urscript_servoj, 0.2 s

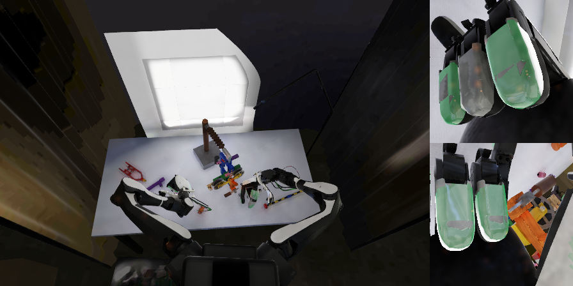R joints -36 -63 69 46 -29 -73, 281 -110 53, -70 69 -18, -60 -43 67, 49, tips 43 114 76, 49 39 82, 24 79 11, 36 79 -5, 51 78 -21. L joints 51 -57 31 96 76 -17, 313 283 73, -2 35 -94, 100 2 -1, 35, tips 20 -107 68, 22 -43 71, 16 -78 7, 32 -76 -5, 50 -74 -17. Camera -192 45 1306, 56 2 -83, 3 -100 0
servoj([-0.6246, -1.1053, 1.1997, 0.8044, -0.5102, -1.2688]) # right
rq_move(124) # right
set_thumb([0.043, 0.114, 0.076]) # right
set_index([0.049, 0.039, 0.082]) # right
set_middle([0.024, 0.079, 0.011]) # right
set_ring([0.036, 0.079, -0.005]) # right
set_little([0.051, 0.078, -0.021]) # right
servoj([0.8849, -0.9908, 0.5367, 1.6690, 1.3225, -0.2908]) # left
rq_move(163) # left
set_thumb([0.020, -0.107, 0.068]) # left
set_index([0.022, -0.043, 0.071]) # left
set_middle([0.016, -0.078, 0.007]) # left
set_ring([0.032, -0.076, -0.005]) # left
set_little([0.050, -0.074, -0.017]) # left

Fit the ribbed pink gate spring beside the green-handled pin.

rq_move(110) # right
set_thumb([0.043, 0.113, 0.076]) # right
servoj([0.8947, -0.9802, 0.5516, 1.6781, 1.3113, -0.3288]) # left
rq_move(147) # left
set_thumb([0.020, -0.106, 0.068]) # left
set_index([0.022, -0.044, 0.071]) # left
